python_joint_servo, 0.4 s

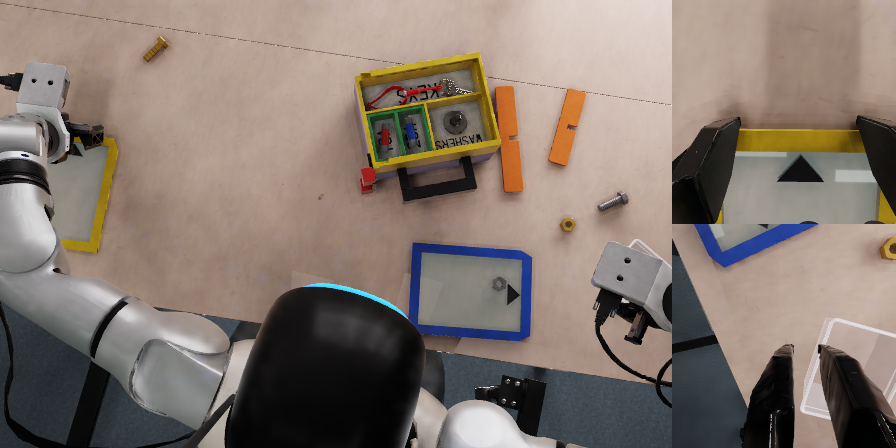R joints -65 -105 74 1 34 1 69, 215 -287 99, 3 26 -97, 99 -16 -1, 15. L joints -34 84 -47 43 -75 40 -25, 231 432 13, 39 9 -92, 18 -98 -1, 66. Camera 56 7 920, 17 6 -98, 30 -95 0
right.servo_j([-1.136, -1.824, 1.294, 0.018, 0.590, 0.024, 1.204])
right.gripper.move(0.015)
left.servo_j([-0.595, 1.473, -0.813, 0.759, -1.305, 0.704, -0.433])
left.gripper.move(0.066)

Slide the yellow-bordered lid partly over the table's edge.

left.servo_j([-0.551, 1.532, -0.844, 0.654, -1.318, 0.788, -0.451])
left.gripper.move(0.067)
